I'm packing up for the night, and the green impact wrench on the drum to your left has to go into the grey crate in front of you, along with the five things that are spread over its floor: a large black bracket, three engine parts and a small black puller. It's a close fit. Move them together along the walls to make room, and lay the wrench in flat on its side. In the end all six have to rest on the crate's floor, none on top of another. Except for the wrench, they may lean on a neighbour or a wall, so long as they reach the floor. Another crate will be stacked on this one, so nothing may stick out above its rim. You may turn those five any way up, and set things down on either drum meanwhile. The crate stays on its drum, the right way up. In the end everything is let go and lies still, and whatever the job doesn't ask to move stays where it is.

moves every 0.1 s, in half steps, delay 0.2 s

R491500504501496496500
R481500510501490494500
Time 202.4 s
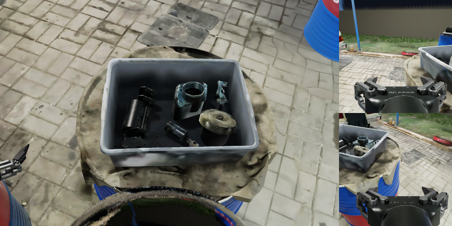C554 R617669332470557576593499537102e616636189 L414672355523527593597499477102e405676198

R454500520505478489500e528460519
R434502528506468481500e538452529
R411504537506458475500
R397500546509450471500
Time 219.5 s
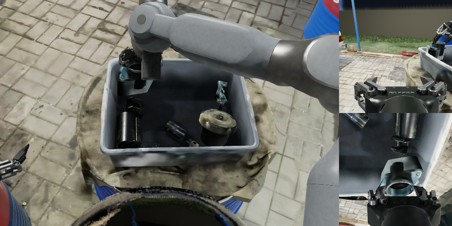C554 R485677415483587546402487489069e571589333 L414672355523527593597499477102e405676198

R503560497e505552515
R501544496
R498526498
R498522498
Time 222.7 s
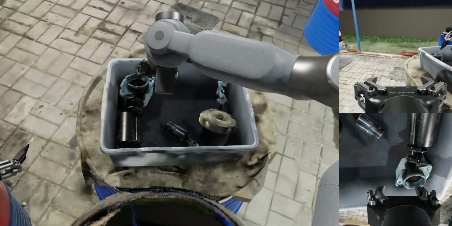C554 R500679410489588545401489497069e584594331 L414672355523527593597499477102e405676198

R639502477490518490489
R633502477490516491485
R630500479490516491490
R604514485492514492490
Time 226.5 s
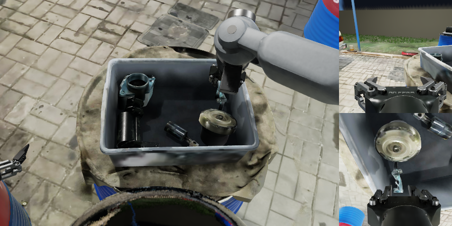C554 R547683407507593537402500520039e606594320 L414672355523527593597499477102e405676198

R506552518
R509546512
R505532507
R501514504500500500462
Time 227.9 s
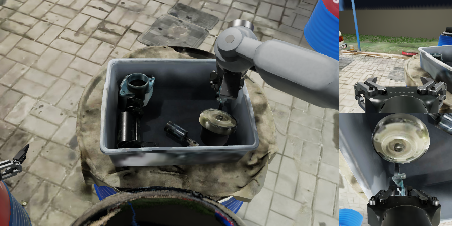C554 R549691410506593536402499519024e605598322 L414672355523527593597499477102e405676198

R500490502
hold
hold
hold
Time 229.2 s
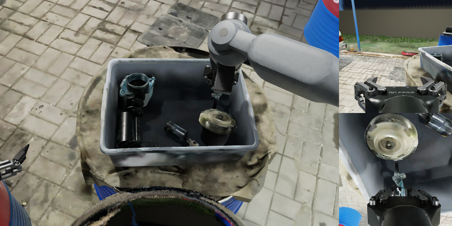C554 R542688411505593536401499517024e601596324 L414672355523527593597499477102e405676198

R403506511500492500490
R424510511500494500490
R461518508
R483526502
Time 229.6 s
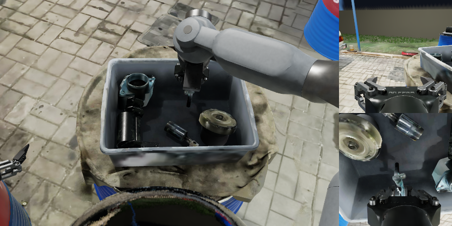C554 R522689413503593537401499510024e588597331 L414672355523527593597499477102e405676198

R500526502
R500522500
R500512502
R500506502
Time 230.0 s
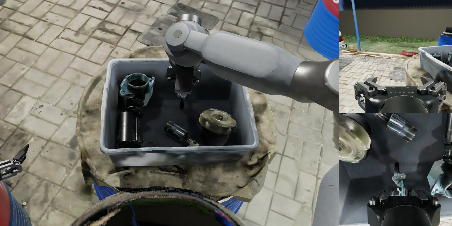C554 R519693413503593537400499510024e584599333 L414672355523527593597499477102e405676198

hold
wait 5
R500502498500500498514
R500502498500500500509
R500502498500498500507
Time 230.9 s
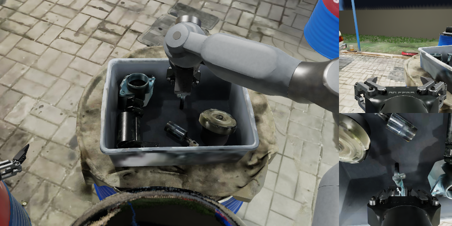C554 R518693414503593537400499510025e584600333 L414672355523527593597499477102e405676198

hold
hold
hold
R501490494
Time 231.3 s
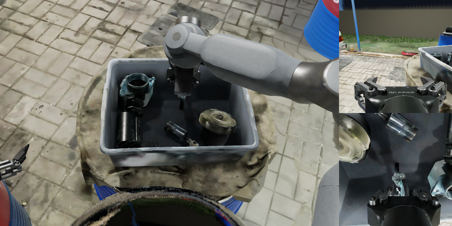C554 R518694414503593537400499509032e584599333 L414672355523527593597499477102e405676198

R500478490
R500456482
R498440473
R518442449498496500500
R537456427496490499500
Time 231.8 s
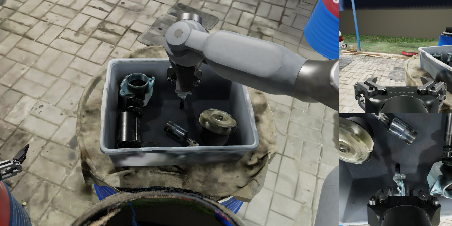C554 R519688411503593537400500509032e587597331 L414672355523527593597499477102e405676198

R558474407494486501506
R565482394494484501506
R571486389494482501508
R569488387494482501505
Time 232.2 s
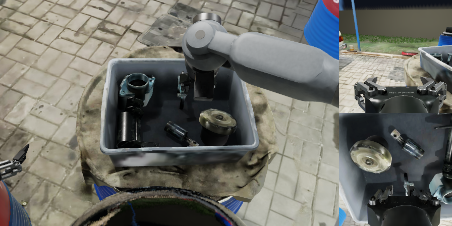C554 R528681395500594534400500502035e600591322 L414672355523527593597499477102e405676198

R567490394494484499506
R564490400494484499500e575496415
R548504427496488499500e552500434
R534518452496492501500
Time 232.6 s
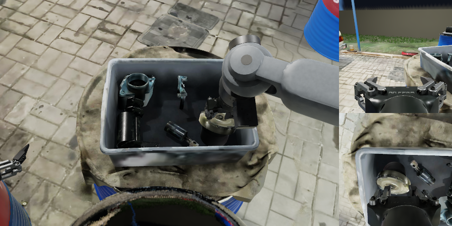C554 R542679374497596529401500490043e619591307 L414672355523527593597499477102e405676198

R515526479
R504526499
R498518502
R500506500
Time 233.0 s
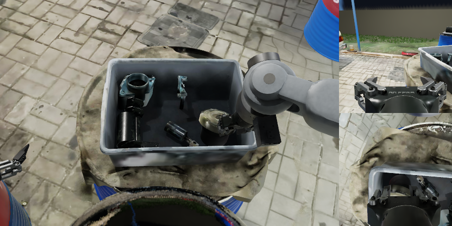C554 R548682366495596527401499484044e626593299 L414672355523527593597499477102e405676198

hold
hold
R499508504
R501516506
R500536510
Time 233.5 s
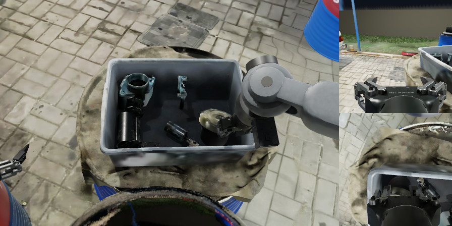C554 R548684366495596526401499484044e626594300 L414672355523527593597499477102e405676198

R499550514500502498500
R500552510
R498546508
R500534508
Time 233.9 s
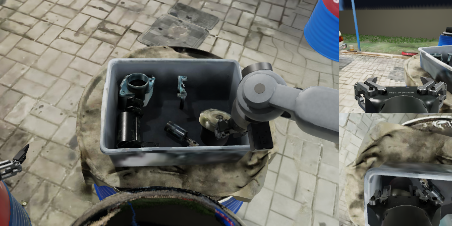C554 R548691369496596527401500485044e625596303 L414672355523527593597499477102e405676198

R499524504
R498510510e490488506
R496504516e488484508
R498498528
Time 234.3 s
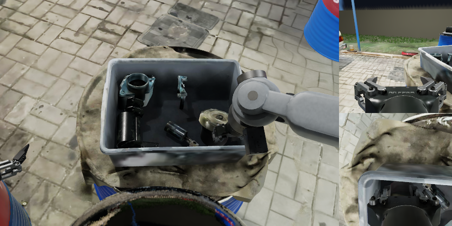C554 R547697370496596527401500485044e623598305 L414672355523527593597499477102e405676198

R496498534
R494498544
R492496552
R493494556
